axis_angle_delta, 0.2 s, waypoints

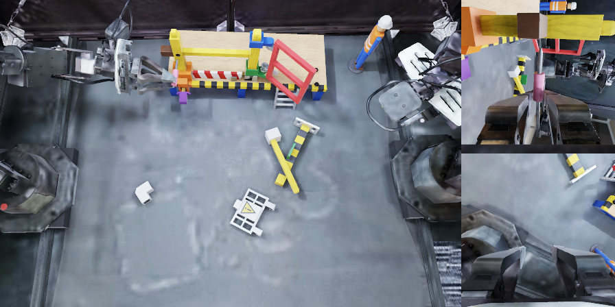R 94 -326 212, 1 1 -100, 89 46 1, 32. L 195 136 157, -5 -97 -26, 0 -26 97, 11. Camera -177 20 787, 31 -1 -95, -3 -100 0

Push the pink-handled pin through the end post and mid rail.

right position: 0.0 0.0 0.0; rotation: 0.11 0.03 0.99 0.5; gripper: 3.2
left position: 0.6 -0.1 0.0; rotation: -0.87 -0.49 -0.09 0.2; gripper: 0.0
